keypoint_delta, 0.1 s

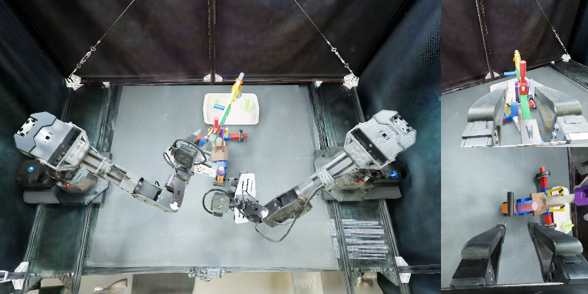R 45 854 255, -43 69 58, 10 -60 79, 28. L -34 719 366, 37 5 93, 93 -1 -37, 30. Camera 974, 1 91 42, 100 -2 0

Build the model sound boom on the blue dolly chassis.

R514493501495497502495488507 L511497507504499498496500501
